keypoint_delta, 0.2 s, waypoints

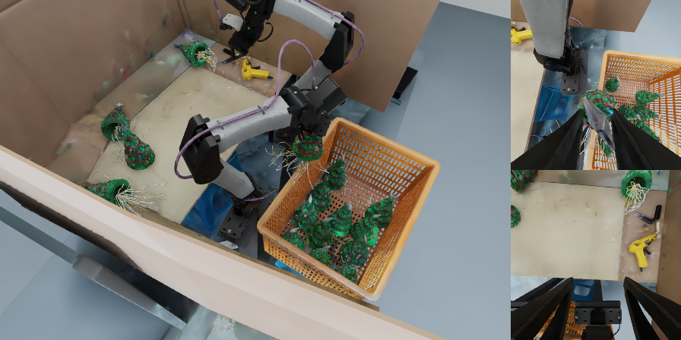R -53 697 919, -36 91 19, 45 0 89, 62. L 176 727 629, 27 78 57, 90 0 -43, 34. Camera 968, 0 85 53, 100 0 0

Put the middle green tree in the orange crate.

R500500500498499496502499504 L572509499487497506550496481
